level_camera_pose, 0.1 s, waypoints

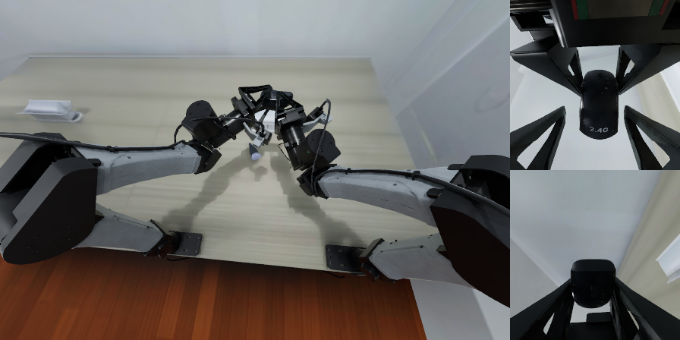R 60 298 336, -28 -21 94, 3 97 23, 52. L 19 290 338, 81 -15 56, 1 97 25, 81. Camera 564, -4 92 40, 100 4 0
R515575334472479594503597523052 L505573334581485556501597525081

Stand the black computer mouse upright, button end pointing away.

R522570336473478594503597523046 L496577328581486557500597524088
